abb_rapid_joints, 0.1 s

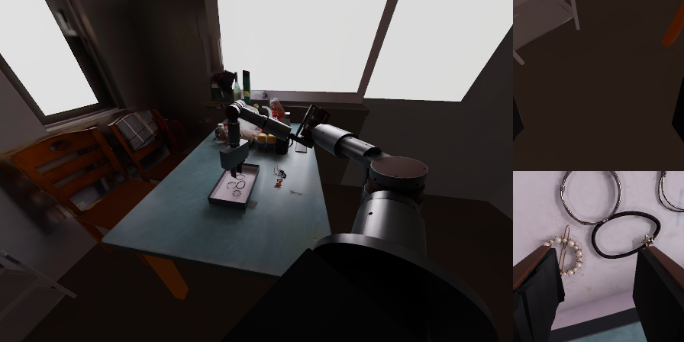R joints -14 46 36 -72 73 109 18, 677 -399 98, 2 1 -100, 27 -96 0, 34. L joints -81 -92 90 -95 15 38 -20, 666 462 -240, 76 1 -66, 1 -100 0, 72. Torso joints 342. Base. Head -41 35. Camera 129 -49 567, 61 -54 -58, -66 -75 0
T_ROB_R: MoveAbsJ [-13.8,45.9,36.3,-72.0,72.6,109.3,18.2], vmax, fine, tool0;
T_ROB_R: g_MoveTo 33.5;
T_ROB_L: MoveAbsJ [-81.3,-91.7,89.6,-95.0,14.7,38.4,-19.7], vmax, fine, tool0;
T_ROB_L: g_MoveTo 71.9;
Set_torso [342.1];
Set_base [0.0,0.0,0.0];
Set_head [-40.9,35.5];

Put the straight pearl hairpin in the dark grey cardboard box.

T_ROB_R: MoveAbsJ [-15.1,38.2,34.7,-77.9,76.1,106.6,16.0], vmax, fine, tool0;
T_ROB_R: g_MoveTo 33.9;
Set_head [-40.7,35.5];
